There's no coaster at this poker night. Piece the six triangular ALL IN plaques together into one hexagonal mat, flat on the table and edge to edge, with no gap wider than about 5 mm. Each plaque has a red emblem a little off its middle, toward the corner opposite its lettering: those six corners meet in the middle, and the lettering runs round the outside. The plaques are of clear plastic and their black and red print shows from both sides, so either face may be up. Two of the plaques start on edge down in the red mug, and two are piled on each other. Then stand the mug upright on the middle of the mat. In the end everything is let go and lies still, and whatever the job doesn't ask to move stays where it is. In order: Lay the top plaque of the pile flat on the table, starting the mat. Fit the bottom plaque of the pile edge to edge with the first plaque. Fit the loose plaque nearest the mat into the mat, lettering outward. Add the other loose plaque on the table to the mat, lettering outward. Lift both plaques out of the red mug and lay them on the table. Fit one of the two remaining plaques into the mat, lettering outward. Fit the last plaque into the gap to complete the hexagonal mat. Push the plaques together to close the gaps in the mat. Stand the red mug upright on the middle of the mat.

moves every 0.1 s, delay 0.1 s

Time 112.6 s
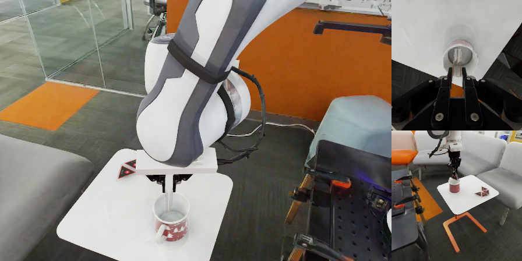C538 R489622345496600499599504512019e552467311

R525496528486483510490
R523502532486482513490
R520505532488481515490
R516505529489481516490
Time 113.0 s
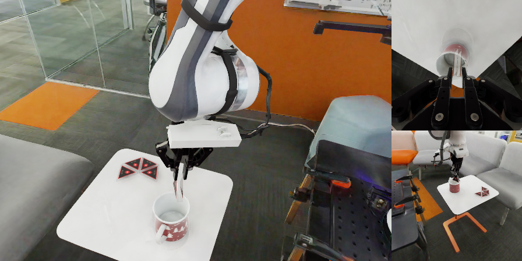C538 R496622355486597483594519529019e558465329

R513507527489480516490
R511510525489480517490
R508512526488481518490
R506513528489481519490
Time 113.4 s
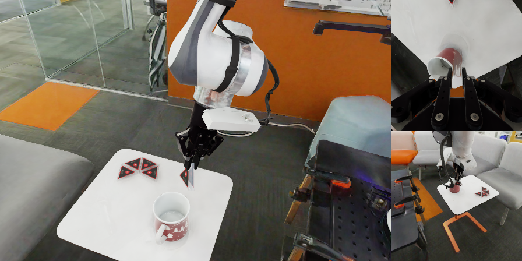C538 R502623364476593472584535542019e564466344

R505514529489482520490
R505515529490483520490
R505516529490483521490
R505517529491484522490
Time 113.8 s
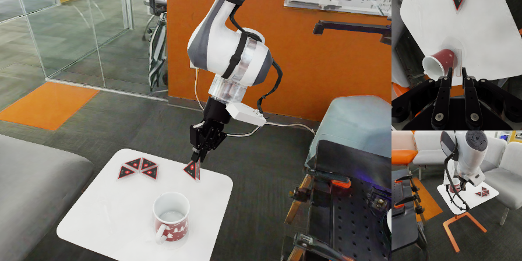C538 R506627374465584458566554552019e570472358

R503528524492486519490
R502535518494489514490
R500534509495491509490
R497534501496494504490
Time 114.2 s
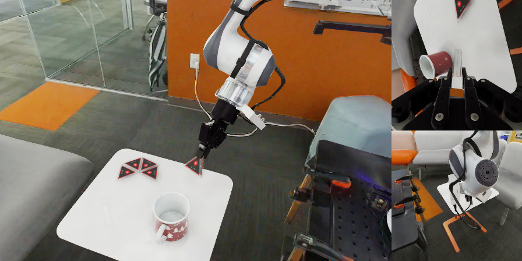C538 R509635383455573448548569555019e574483370

R495529497497495502490
R496524496498496500490
R497517497498497500490
R499515498498497499490
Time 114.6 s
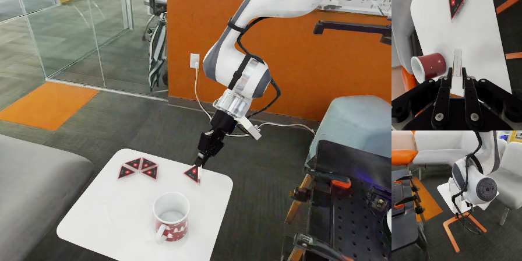C538 R507643382454571447545571555019e573491375

R501513498499497499490
R501513498499497499490
R502513498499497498490
R502511498499498498490
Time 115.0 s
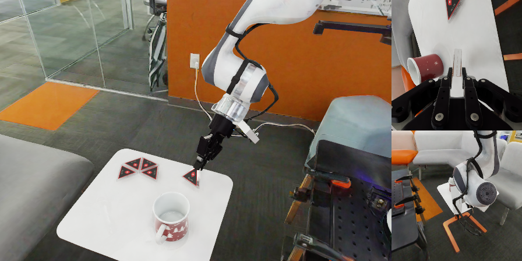C538 R507646383454570446544571555019e573495376

R503511498499498498490
R503511498499498498490
R503510498499498498490
R503508498500498498490
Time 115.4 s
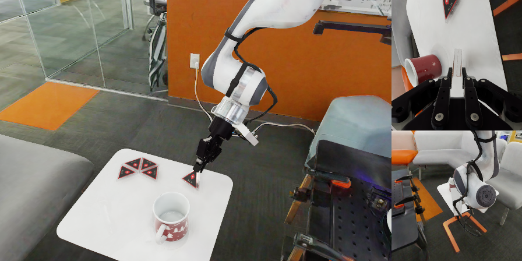C538 R507648382454570446544571555019e572496376

R503506499500498498490
R503505499500498498490
R503503499499498498490
R503503498499498498490
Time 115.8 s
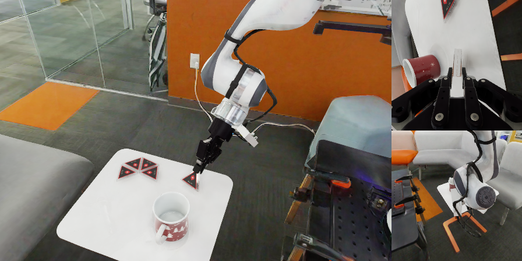C538 R507648383454570446544571555019e572497377

R503503498499498498490
R503502498
R502501499
hold
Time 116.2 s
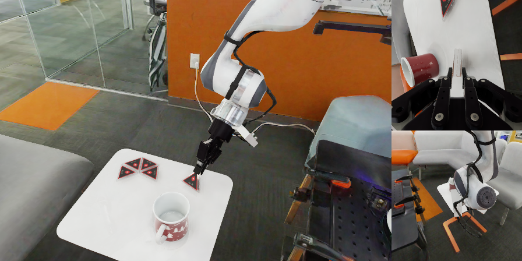C538 R507649382455571445543571556019e572498377

hold
hold
hold
hold
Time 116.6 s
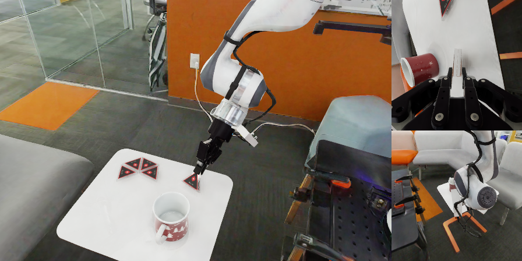C538 R507649382456571445544571555019e572498377

R500500499500500500540
R500500499500500500540
R500500499500500500540
R500500499500500500540
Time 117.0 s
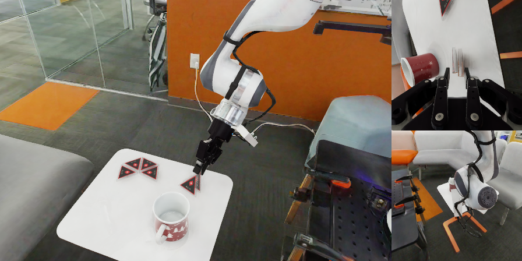C538 R507649382456571445544571555034e572498377

R500500500500500500540
R501500500500500500539
R501499500500500500530
R500499500500500500520
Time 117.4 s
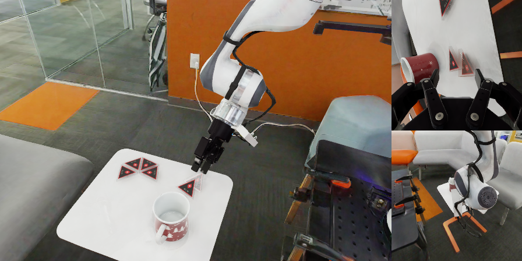C538 R508649382456571445544571555072e571498377

R500499500500500500511
hold
hold
hold
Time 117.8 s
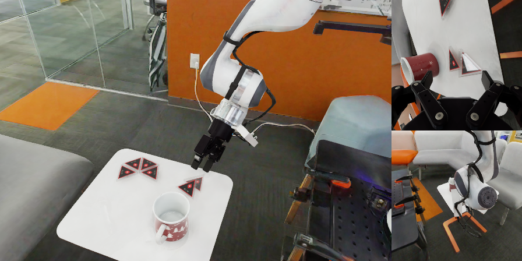C538 R508649382456571444544571555088e572498376

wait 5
R503494503
R505489506
R508484509
R510480511
R510481508500504495500
R509483504499509489500
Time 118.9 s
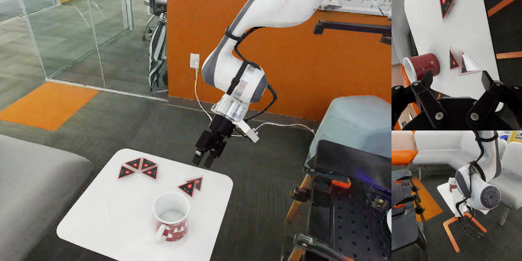C538 R509646386456571445546570555088e572495376

R508488498499513484500
R506493494499516481500
R505497492500517480500
R504499492501519480500
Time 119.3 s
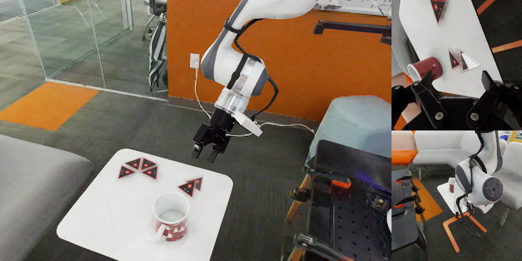C538 R509643386460576449563563545088e570491372

R504499493502520481500
R504499494502521481500
R505499495502521482500
R505499495502522482500
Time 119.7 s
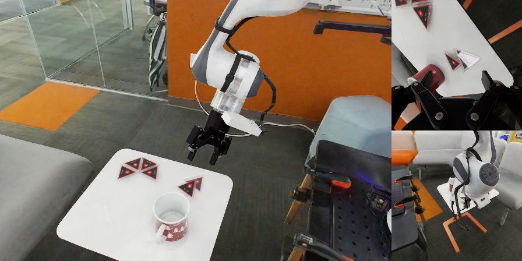C538 R508644385466582455579551533088e565488367

R505500496503523483500
R505500495503523483500
R506500495503523484500
R506500495504523484500
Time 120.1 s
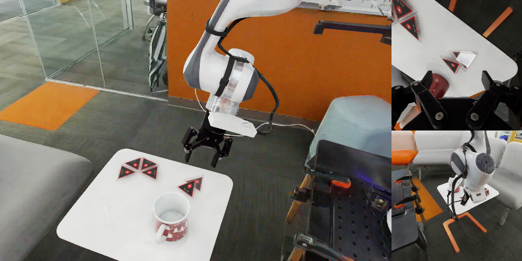C538 R508645384472588462592536515088e560486361

R506499495504524485500
R506499495505524485500
R506499495505524486500
R506500495505524487500
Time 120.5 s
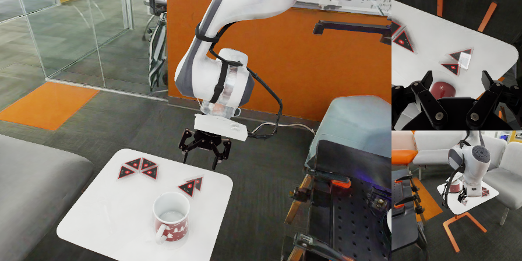C538 R507645382479594472598519491088e554485353

R506500495506524487500
R507500496506525488500
R507500496506525488500
R507501496507525488500
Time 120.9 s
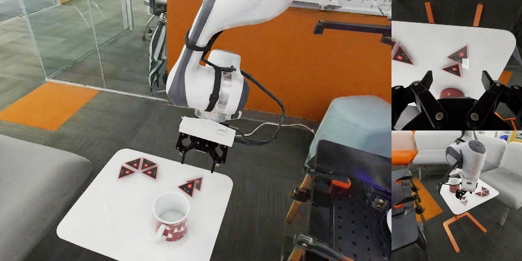C538 R506645381485597479595509471088e549484346

R507501496507525489500
R507502497508525489500
R508504497508524490500
R509506498509524490500
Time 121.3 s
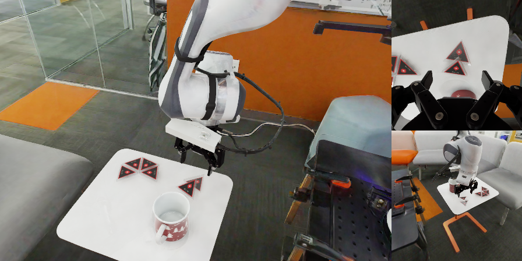C538 R505644379491599488584501446088e544484335

R510507499509524490500
R510508500510524490500
R510508501507537492500
R510507502505549494500
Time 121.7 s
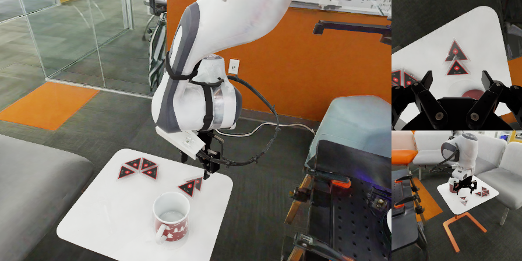C538 R505644378497600496569499428088e541486327

R510510503503539496500
R510512503501524498500
R508515503500511499500
R507516504500506499500
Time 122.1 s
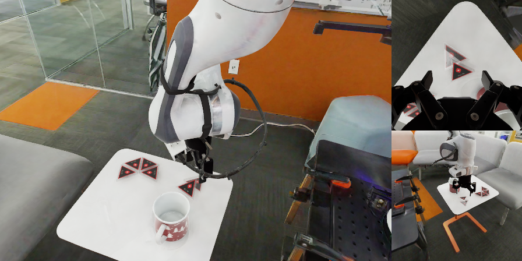C538 R506645378500600500540500408088e538488320

R505516504500503500500
R503514503
R502512503
R502510503
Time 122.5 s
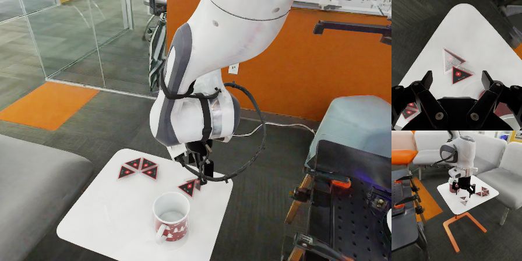C538 R507647378501600500537500407088e538490320

R502509502
R502508502
R502508502
R502508502
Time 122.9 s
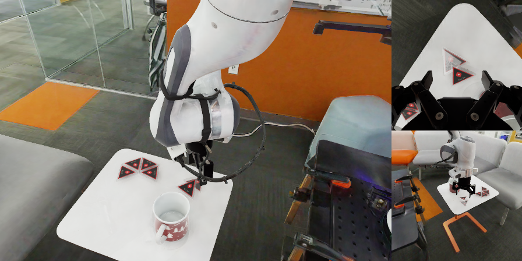C538 R507648378501600500537500407087e537490321

R501506501
R500503501
hold
hold
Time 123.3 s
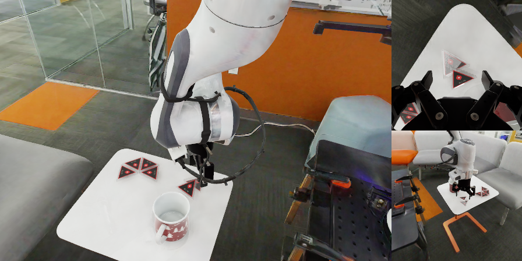C538 R507650379500600500536499407087e537492322

hold
hold
hold
hold
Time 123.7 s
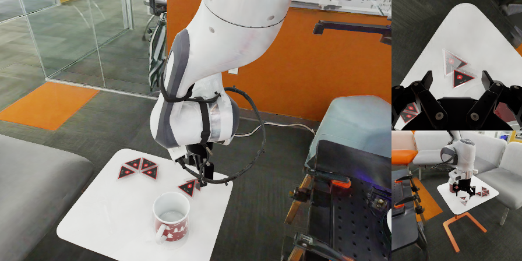C538 R507650379500600500537500407087e537492322

hold
R501504499
R501509499
R501514499
R501518501
R500519502
R500518503
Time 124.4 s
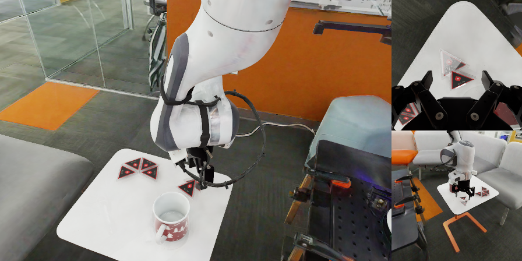C538 R507653378500600499537500407087e536494323

R499517503
R499515503
R499515503
R499514503
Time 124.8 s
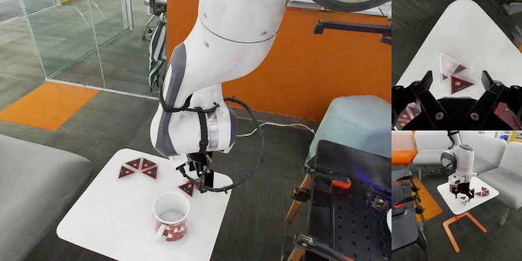C538 R508656378500600500537500407087e535497324

R499512503
R499509503
R499507502
R499505502
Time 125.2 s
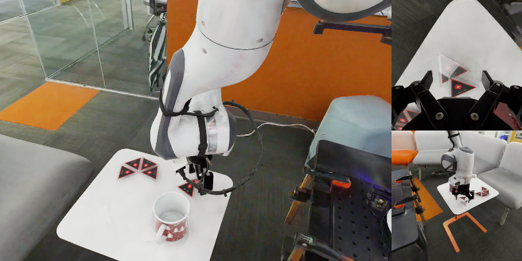C538 R508659378500600500537500407087e535499324

R499504502
R499504502
R499504502
R500503502
R500503501
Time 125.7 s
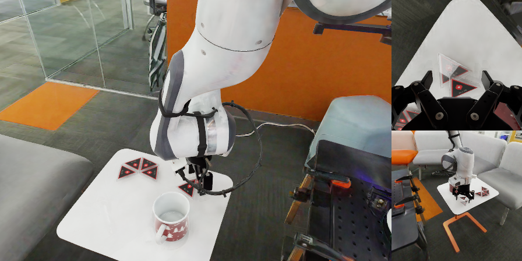C538 R507659379500600500537500407087e535499325

hold
hold
hold
hold
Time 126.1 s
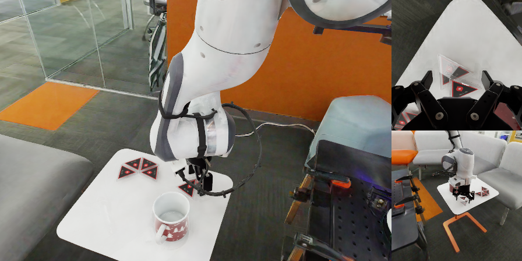C538 R507660379500600500537500407087e534500325

hold
R500499500500500500460
R500499500500500500460
R500499500500500500460
R500499500500500500460
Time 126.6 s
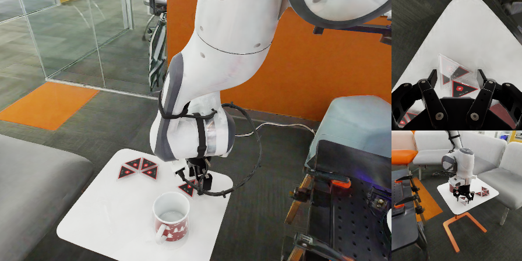C538 R507660379500600500537500407063e534500325

R501499500500500500460
R501499500500500500460
R501499500500500500460
R501499499500500500460
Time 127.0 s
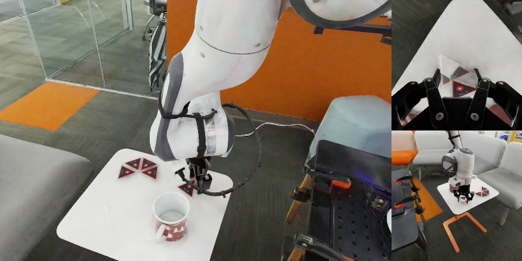C538 R507660379500600500537500407061e534500325

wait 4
R506497506
R512496513
R517490518
R520485521
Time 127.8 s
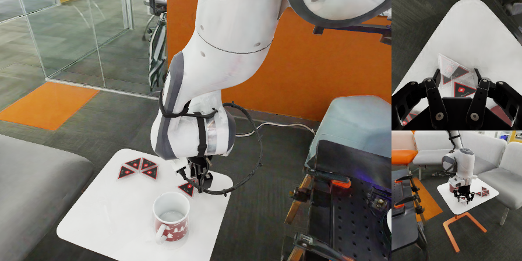C538 R508660381500600500537501407061e535500326

R510469514499497499490
R498455505499493499490
R483458494498485497490
R475466485498479496490
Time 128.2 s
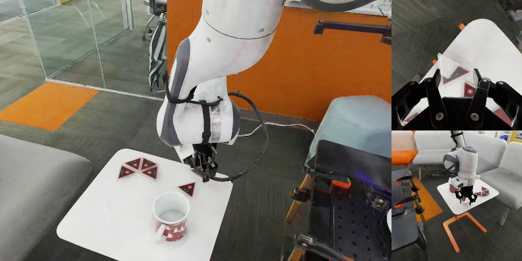C538 R510654387499600502540502409061e536497328

R472479481498475495490
R472490482498473494490
R472496487498473494490
R469498492498473494490
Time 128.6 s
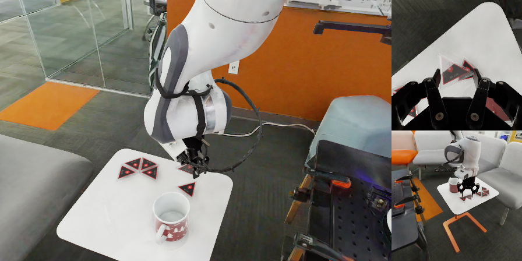C538 R500648382501600500561500421061e537492323

R468500496499473494490
R467502497499472494490
R467504497500472493490
R467505496500472493490
